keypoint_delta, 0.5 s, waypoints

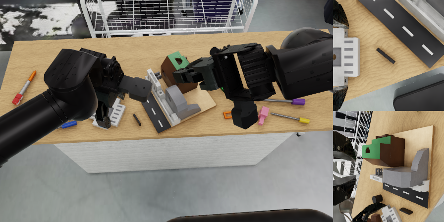R 46 540 393, -43 72 54, -82 -7 -57, 30. L -159 710 351, 1 100 0, -31 0 -95, 95. Camera 827, 0 89 45, 100 0 0

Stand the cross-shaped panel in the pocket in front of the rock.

R500500500504500503496500498 L499513501500501500500501500
